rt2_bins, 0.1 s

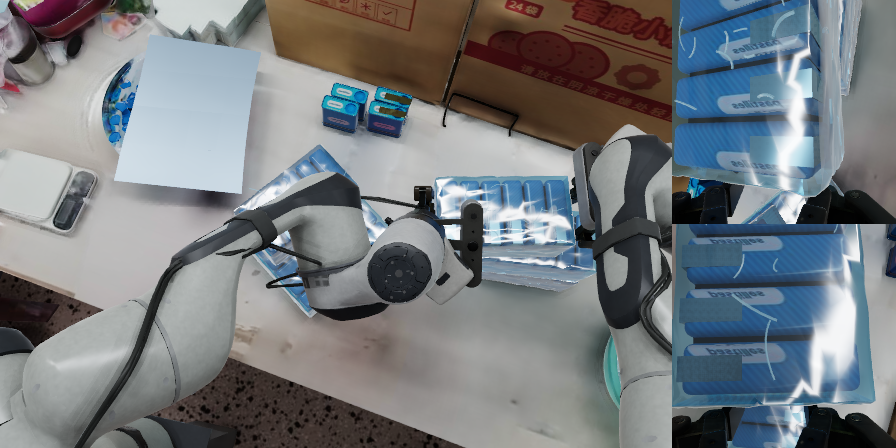R 555 -381 306, -2 27 -96, 98 21 4, 53. L 499 -151 303, 45 -16 -88, -89 -20 -42, 53. Camera 199 -55 1237, 27 6 -96, 21 -98 0

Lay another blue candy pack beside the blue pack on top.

0 128 133 128 128 127 132 101 124 135 129 128 128 133 101
